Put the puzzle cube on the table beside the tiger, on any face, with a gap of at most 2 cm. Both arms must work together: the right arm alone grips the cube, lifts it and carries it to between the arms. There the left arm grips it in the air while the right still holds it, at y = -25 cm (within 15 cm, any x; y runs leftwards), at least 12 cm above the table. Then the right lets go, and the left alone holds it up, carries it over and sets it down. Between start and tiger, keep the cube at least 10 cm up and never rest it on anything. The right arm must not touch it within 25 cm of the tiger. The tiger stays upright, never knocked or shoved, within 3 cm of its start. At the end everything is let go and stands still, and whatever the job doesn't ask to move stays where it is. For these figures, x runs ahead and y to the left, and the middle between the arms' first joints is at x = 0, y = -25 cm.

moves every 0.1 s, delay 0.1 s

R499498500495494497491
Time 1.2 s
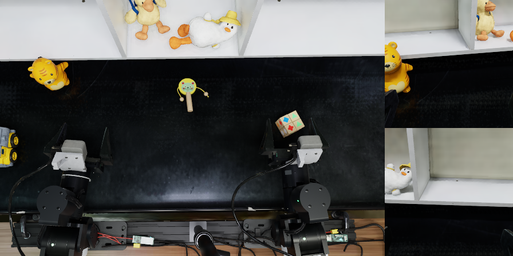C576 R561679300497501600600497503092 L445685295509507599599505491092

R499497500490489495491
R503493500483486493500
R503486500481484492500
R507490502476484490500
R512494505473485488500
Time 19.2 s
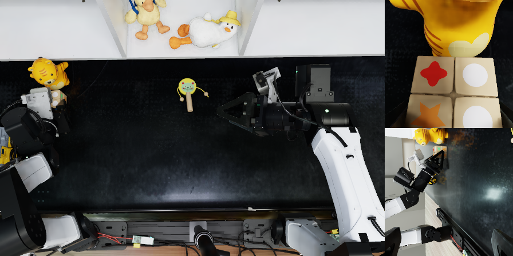C576 R522674299411544514545589505077 L412716320490558581599500512049

hold
L500500500500500500532
L500500500500500500532
L500500500500500500526
hold
hold
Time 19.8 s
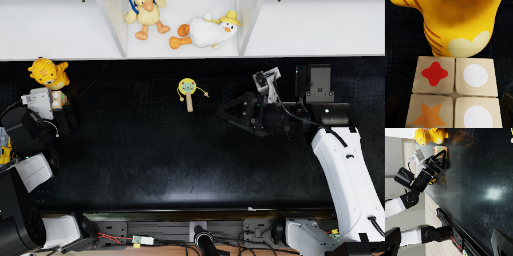C576 R522674299411544514545589505077 L412717320490558581599500512080

hold
L502499489
L504497478499501499500
L500479479502501500500
L495458489507502503500
L495447492508502504500
L499447490506502503500
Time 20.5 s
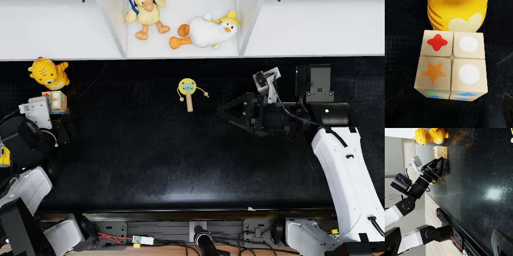C576 R522674299411544514545589505077 L414713312491561579599498513080

L499447496506502504500
L497445503508501504500
L495457507506501503500
L495469508504501502500
L495478508504501502500
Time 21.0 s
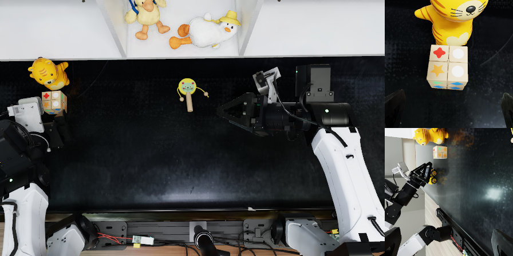C576 R522674299411544514545589505077 L415700308491561579599498513080

L495482507504501502500
L495483506504501502500
L495483506504501502500
L495483507505501502500
L497486505504501502500
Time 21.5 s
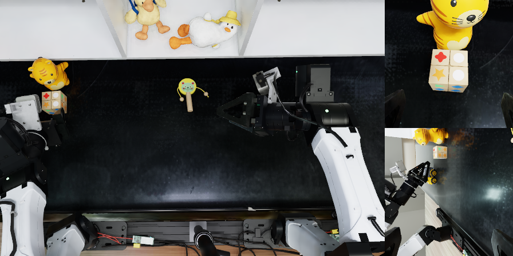C576 R522674299411544514545589505077 L415698308491561579599498513080

L499491503503501502500
L499494502
L499497501
L499498501
hold
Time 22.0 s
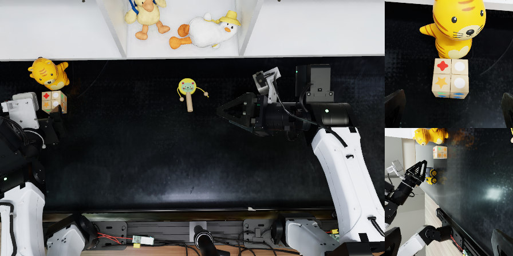C576 R522674299411544514545589505077 L414695309491558581599500512080

hold
hold
hold
hold
hold
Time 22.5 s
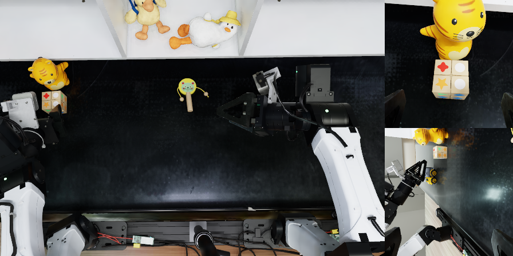C576 R522674299411544514545589505077 L414695309491558581599500511080

hold
hold
hold
hold
hold
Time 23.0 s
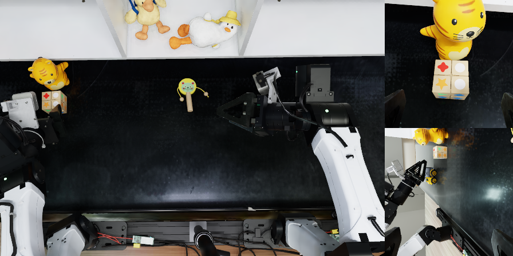C576 R522674299411544514545589505077 L414695309491557581599500511080

hold
hold
hold
hold
hold
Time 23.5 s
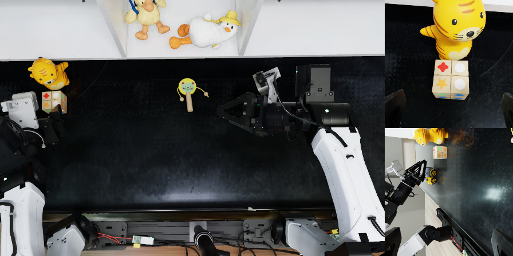C576 R522674299411544514545589505077 L414695309491557581599500511080

done
